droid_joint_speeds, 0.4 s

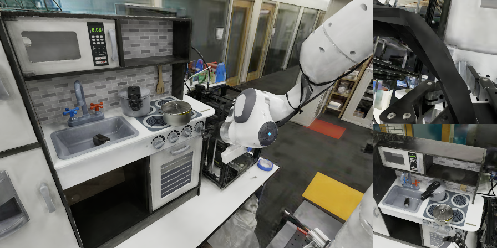R joints -5 -1 4 -143 -150 154 146, 580 -28 470, 86 -22 -46, 15 97 -19, 25. Camera 91 531 904, 65 -59 -48, -65 -76 5

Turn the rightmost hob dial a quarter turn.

[0.00, 0.07, 0.00, 0.08, 0.00, 0.00, -0.01, 0.71]
